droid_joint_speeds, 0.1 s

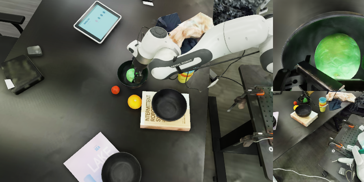R joints -10 67 -2 -65 16 150 -34, 809 -157 44, 33 5 -94, -17 98 -1, 89. Camera 749 396 976, 3 -44 -90, -100 -7 0

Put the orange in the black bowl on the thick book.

[0.20, -0.50, -0.15, -0.50, -0.05, -0.11, 0.27, 0.00]
